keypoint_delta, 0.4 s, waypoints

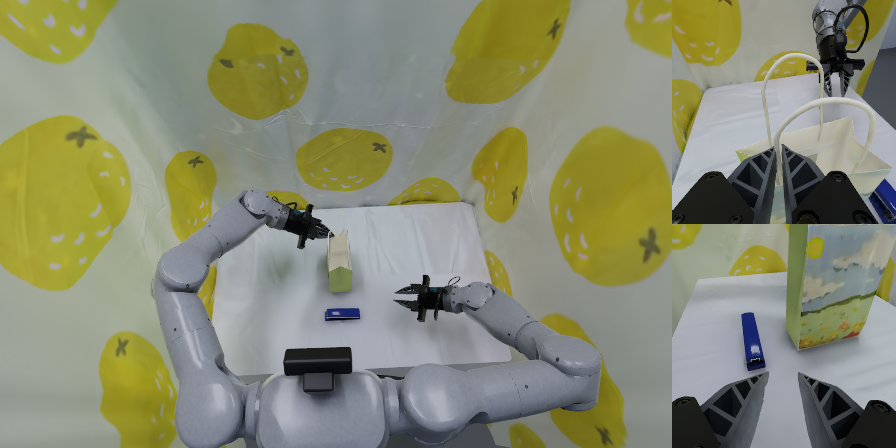R 168 1107 332, -85 48 21, 24 0 97, 22. L -40 998 494, 87 49 -11, -15 5 -99, 3. Camera 1239, -2 88 47, 100 2 0

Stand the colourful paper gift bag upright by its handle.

R501500500500499500500499500 L501503500501500503499500494
